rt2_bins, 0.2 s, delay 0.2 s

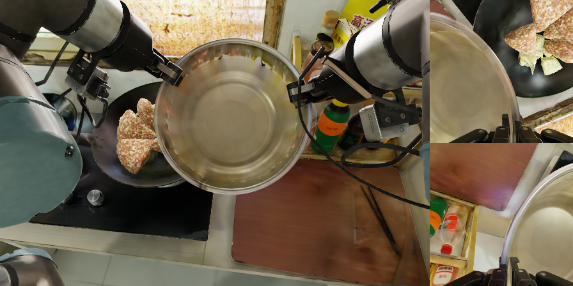R 424 -94 426, 44 29 -85, -40 91 10, 7. L 442 137 447, 45 -26 -85, 55 83 4, 8. Camera 86 -6 762, 56 12 -82, 14 -99 -6

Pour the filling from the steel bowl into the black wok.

0 128 123 122 127 139 133 255 124 124 121 127 139 132 254
